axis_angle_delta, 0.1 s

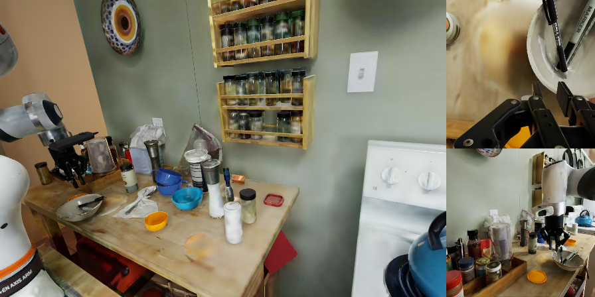R 304 311 106, 7 -22 -97, -99 -12 -4, 23. Camera -53 -612 467, 78 54 -32, 54 -84 -9

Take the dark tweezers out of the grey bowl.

position: -1.3 -5.7 0.0; rotation: -0.23 0.10 0.97 17.9; gripper: 2.4
